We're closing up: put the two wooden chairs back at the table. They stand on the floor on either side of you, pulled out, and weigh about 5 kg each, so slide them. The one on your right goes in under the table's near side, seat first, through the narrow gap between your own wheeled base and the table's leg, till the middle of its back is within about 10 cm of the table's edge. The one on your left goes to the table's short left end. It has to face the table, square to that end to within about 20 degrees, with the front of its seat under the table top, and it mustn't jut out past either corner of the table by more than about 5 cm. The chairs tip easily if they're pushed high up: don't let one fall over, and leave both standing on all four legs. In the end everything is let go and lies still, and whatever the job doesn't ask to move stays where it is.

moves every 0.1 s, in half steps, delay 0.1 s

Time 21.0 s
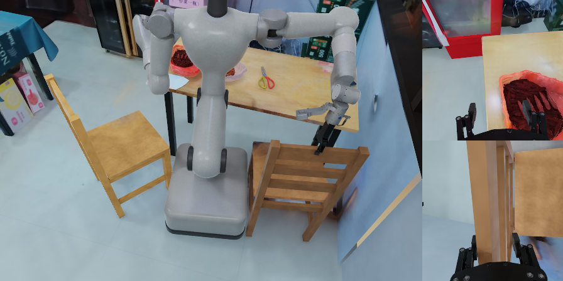C547 R614736459479596482508521598051e635646546 L438726669528561574594498466071e439717551

R506520548512500499500
R504520547512500499500
R504520547510500499500
R505520544510500499500
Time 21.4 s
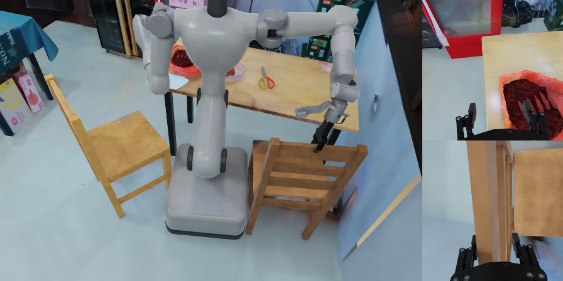C547 R614736462479596482508520598051e635646549 L438726669528561574594498466071e439717551

R506520540510500499500
R507520542510500499500
R505518542510500499500
R503518545512500499500
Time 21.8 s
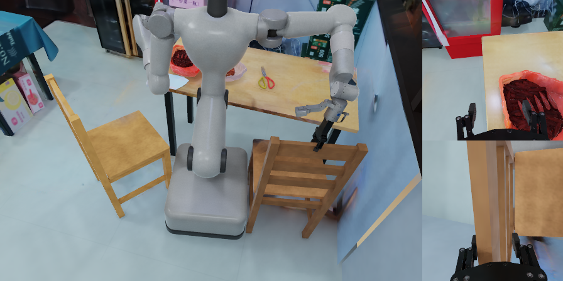C547 R614736464479596482509520598050e635646551 L438726669528561574594498466071e439717551

R503518545512500499500
R504520540510500499500
R505518536510500499500
R507518533510500499500e500490500
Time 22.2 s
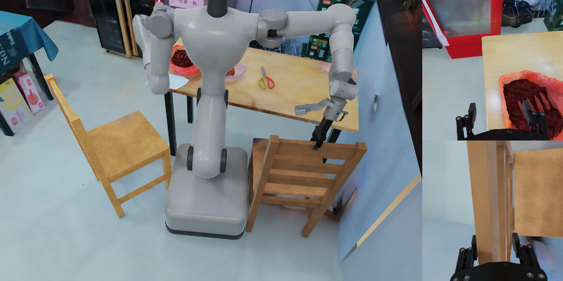C547 R614737465479596482509520598050e635645552 L438726669528561574594498466071e439717551

R504518532510500499500e500490500
R504518532510500499500
R504518530510500499500
R504518530510500499500
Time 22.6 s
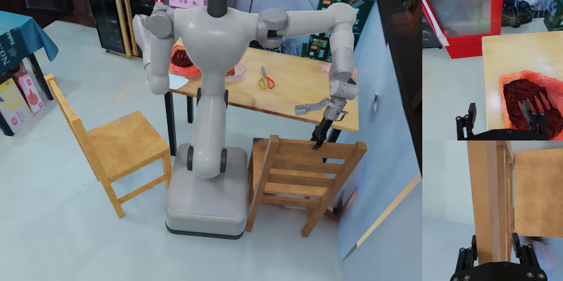C547 R614737466479596482509520598050e634644553 L438726669528561574594498466071e439717551

R503516528510500499500
R503516536510500499500
R503516545510500499500
R504516553510500499500
R503518557512500499500
R505520559512500499500
R506520561512500499500
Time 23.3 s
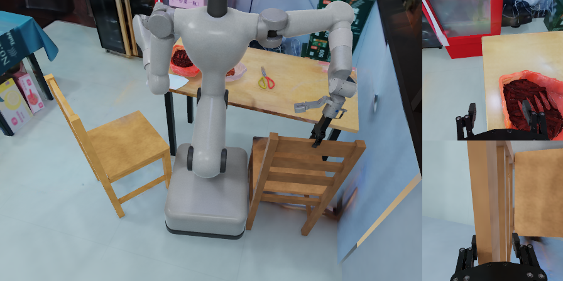C547 R614736469479596482509520598050e634644556 L438726669528561574594498466071e439717551

R506520563512500499500
R506518563512500499500
R506518561512500499500
R505518559510500499500
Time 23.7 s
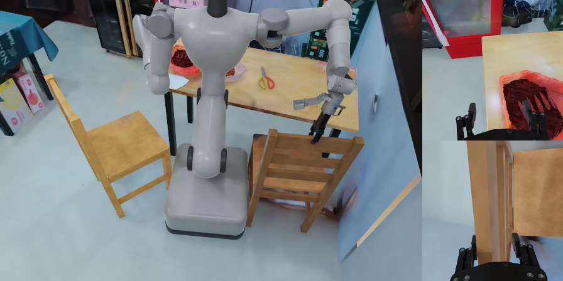C547 R614737475479596483510519598051e633643561 L438726669528561574594498466071e439717551

R507516558510500499500
R507516558512500499500e493482520
R507516558512500499500e492482519
R507516558510498499500
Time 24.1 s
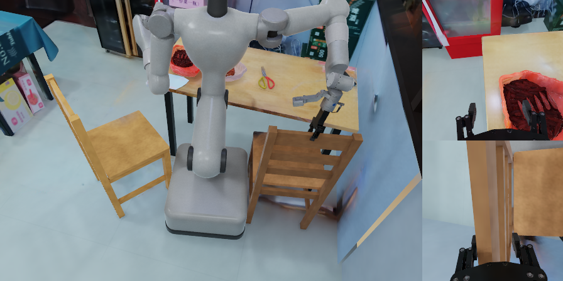C547 R614737480479596484510519598051e631642565 L438726669528561574594498466071e439717551

R507516558510498499500
R507516558512500499500
R505516559512500499500
R506516561510500499500
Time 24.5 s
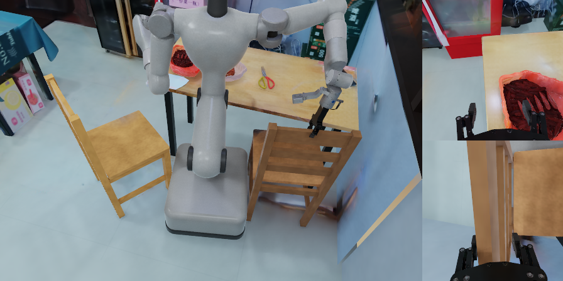C547 R615737484480597484510519598051e630641569 L438726669528561574594498466071e439717551

R508516560510498499500
R508516560512498499500
R507516558512500499500
R507516558511500501500
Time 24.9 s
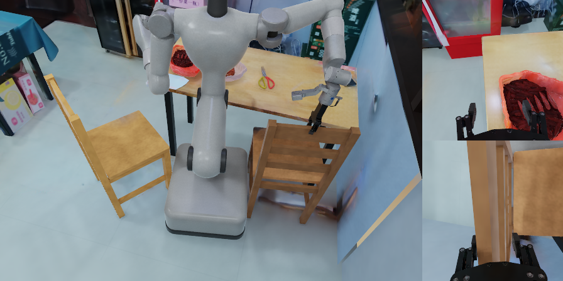C547 R615737489480597484510519598051e627639573 L438726669528561574594498466071e439717551

R508516560510498499500
R508516560512498499500
R506514561512498499500
R506514561512500499500
